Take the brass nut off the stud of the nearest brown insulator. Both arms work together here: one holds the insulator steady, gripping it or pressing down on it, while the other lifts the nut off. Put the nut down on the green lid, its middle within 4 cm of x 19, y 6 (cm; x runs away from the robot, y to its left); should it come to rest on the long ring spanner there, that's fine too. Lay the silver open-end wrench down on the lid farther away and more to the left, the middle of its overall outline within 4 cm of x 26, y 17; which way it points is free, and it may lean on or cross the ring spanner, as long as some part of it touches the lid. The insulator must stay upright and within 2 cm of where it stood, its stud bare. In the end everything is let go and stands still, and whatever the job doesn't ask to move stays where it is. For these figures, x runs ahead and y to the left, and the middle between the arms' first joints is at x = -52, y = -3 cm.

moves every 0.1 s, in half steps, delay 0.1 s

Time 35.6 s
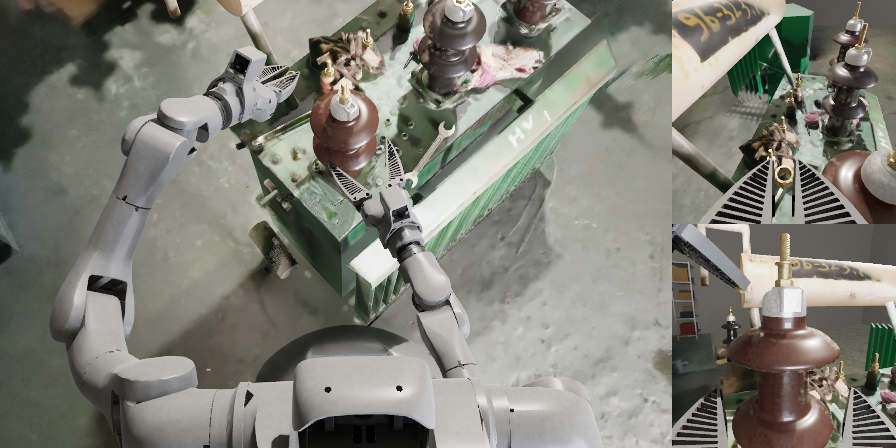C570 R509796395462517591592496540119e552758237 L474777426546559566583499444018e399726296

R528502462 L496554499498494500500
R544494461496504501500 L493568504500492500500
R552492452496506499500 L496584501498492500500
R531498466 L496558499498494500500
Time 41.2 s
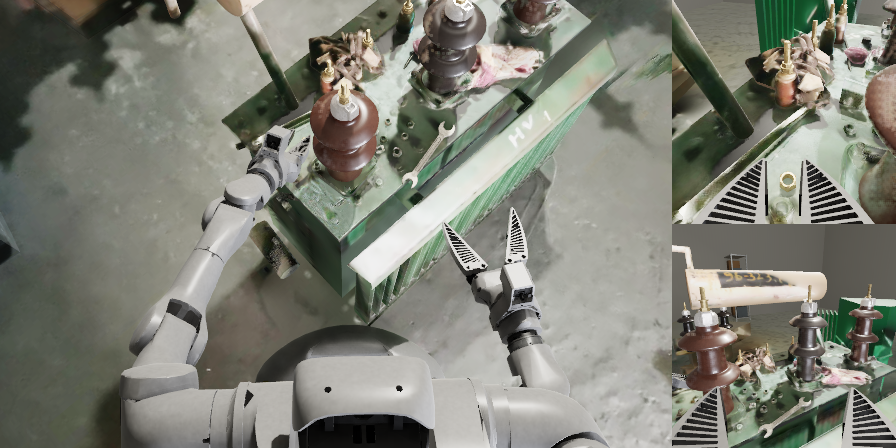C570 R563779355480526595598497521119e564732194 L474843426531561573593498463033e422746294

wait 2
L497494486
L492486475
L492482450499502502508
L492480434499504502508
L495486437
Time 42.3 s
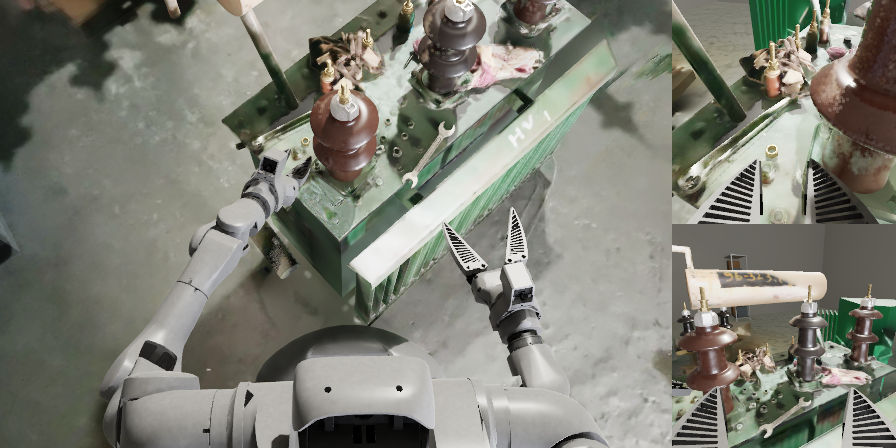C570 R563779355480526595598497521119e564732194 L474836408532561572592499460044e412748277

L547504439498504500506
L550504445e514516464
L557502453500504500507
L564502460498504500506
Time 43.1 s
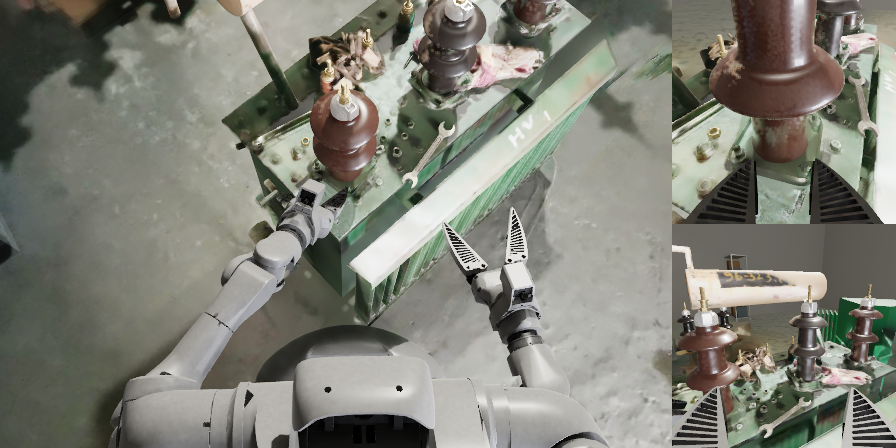C570 R563779355480526595598497521119e564732194 L496836390534563570590499457054e417753268

L570496485500504500500
L576496492
L572496499e548514511
L570500510500504500500
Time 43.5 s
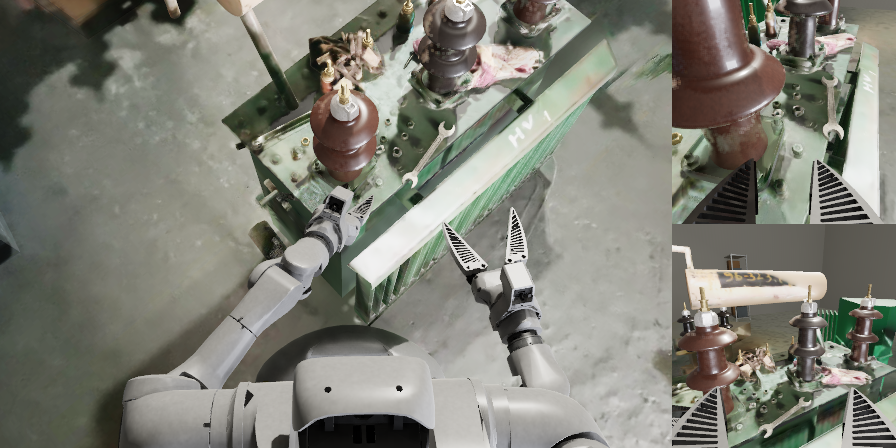C570 R563779355480526595598497521119e564732194 L510836386536563569589498455054e425756269

L572500518
L568498527
L566504534500502500500
L562510543500504500500
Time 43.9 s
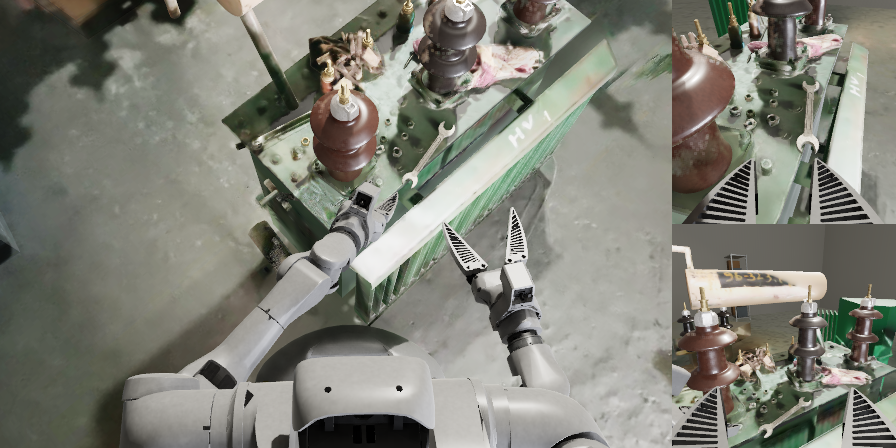C570 R563779355480526595598497521119e564732194 L524837389537563568588498453054e434757275

L558508546
L551512541
L541516535502504500500
L532514529
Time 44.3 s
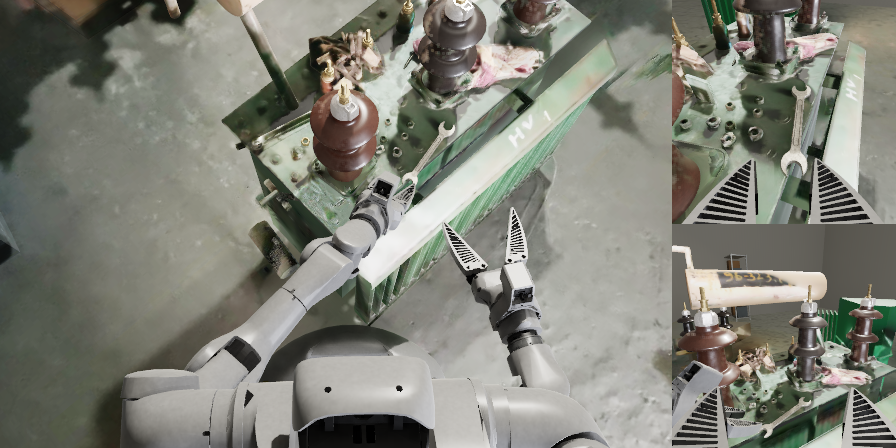C570 R563779355480526595598497521119e564732194 L534842397538564567588498452054e444755285

L523510525
L521508520
L518506514
L515504511
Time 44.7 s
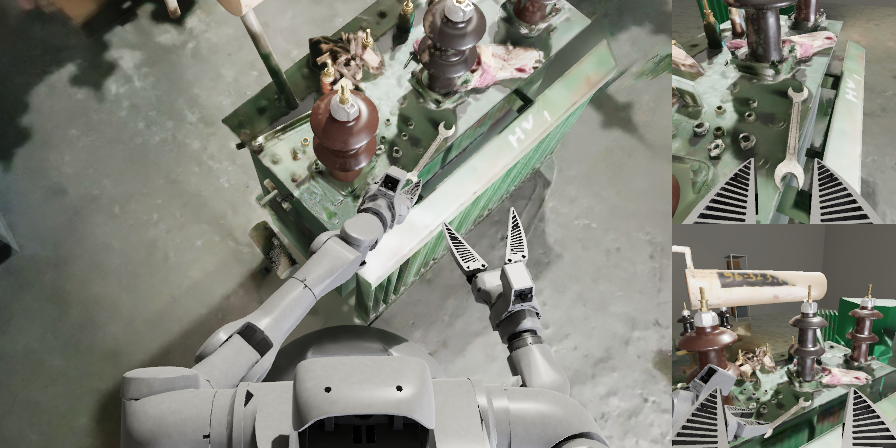C570 R563779355480526595598497521119e564732194 L537844400539564567587498452054e448753290

L513504509
L510504508
L510504508
L510504508
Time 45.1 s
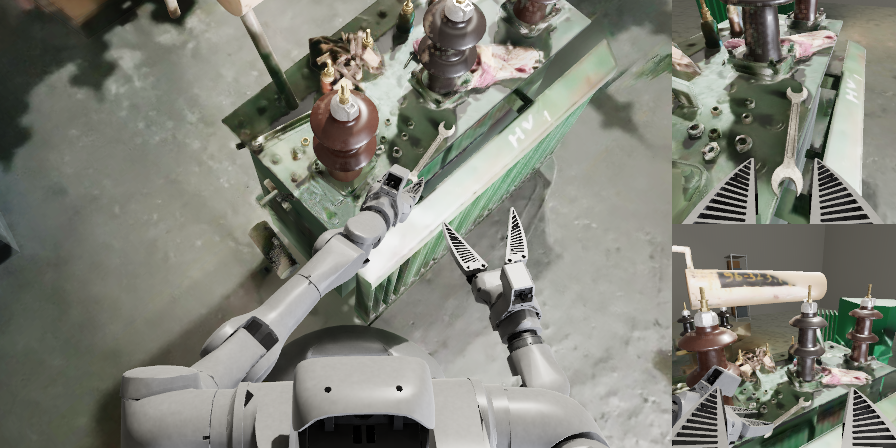C570 R563779355480526595598497521119e564732194 L539846402539564567587498452054e451752292

L512504507
L510502506
L507498504
L505498503
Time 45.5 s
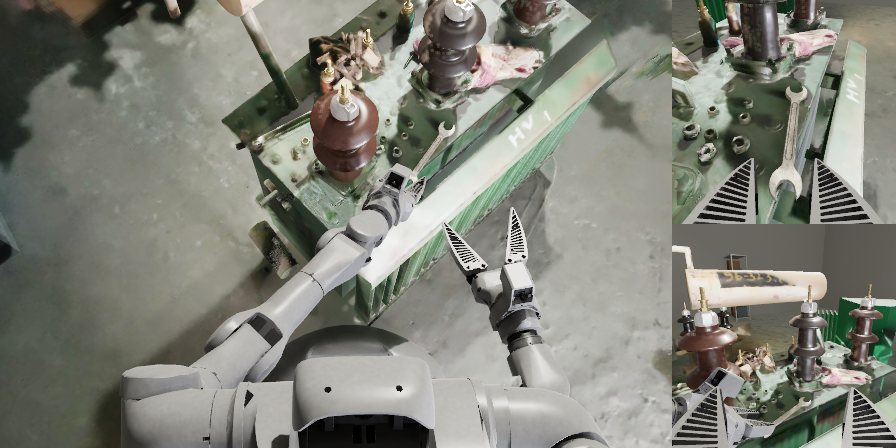C570 R563779355480526595598497521119e564732194 L540847403539564567587498452054e452751294

L504498501
L504498501
L504498501
L504498501
L504498501
L506498501
L504498501
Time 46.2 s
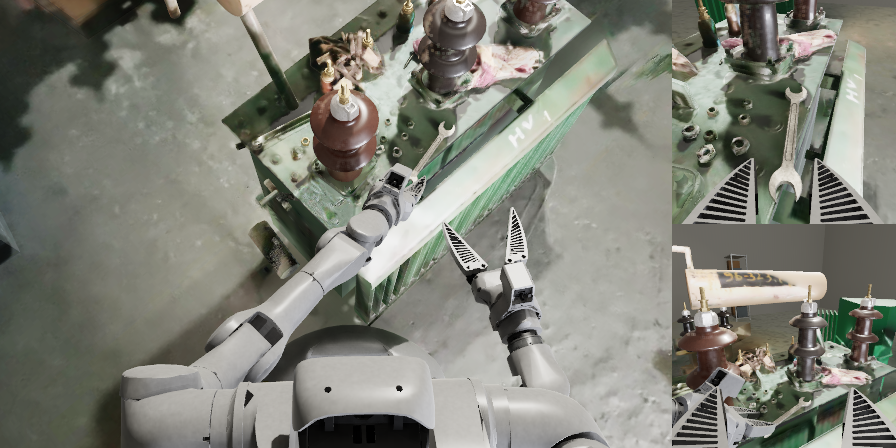C570 R563779355480526595598497521119e564732194 L540847403539563567587498451054e453751294

hold
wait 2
L502504500500502502500
L502508501
L501514504
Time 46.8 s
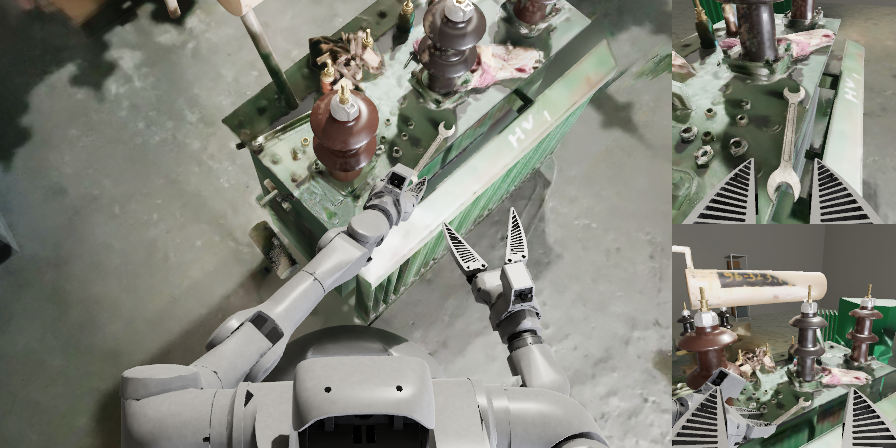C570 R563779355480526595598497521119e564732194 L540847403539563567587499451054e453751295

L501514504
L502512501
L502510501
L500510502
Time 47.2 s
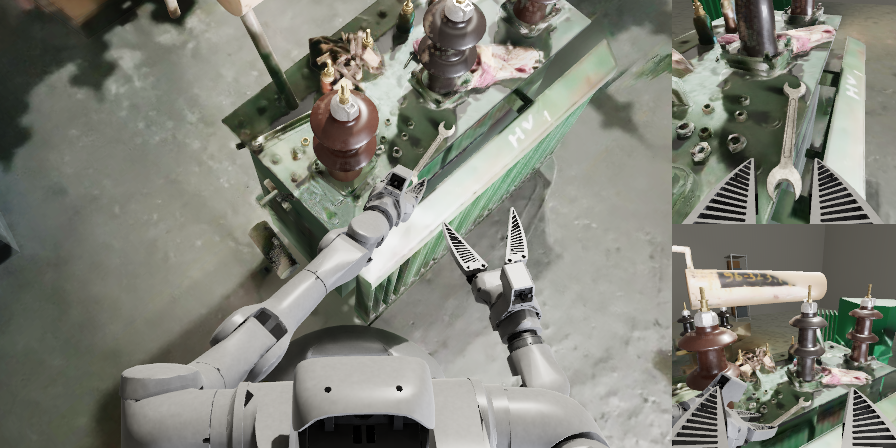C570 R563779355480526595598497521119e564732194 L540850403539564567587499450054e455749296

L500510502
L502508501
L502506501
L500506500
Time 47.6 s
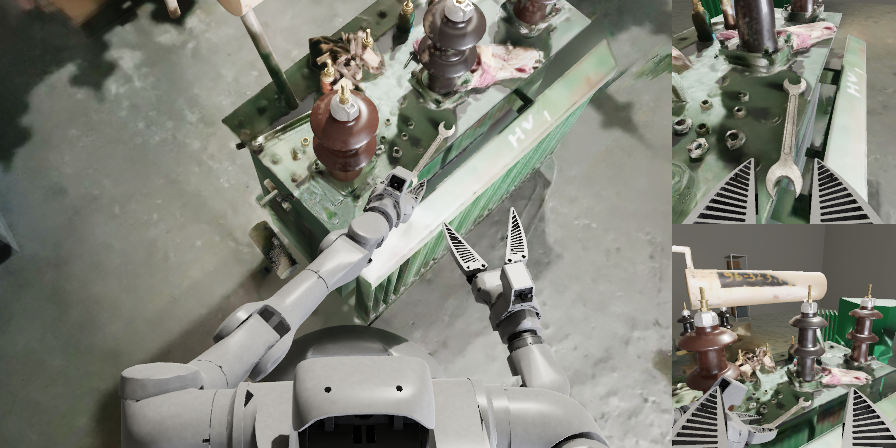C570 R563779355480526595598497521119e564732194 L541852404539564567587499450054e456749297

L500502500
hold
hold
hold
L500500500500500500460
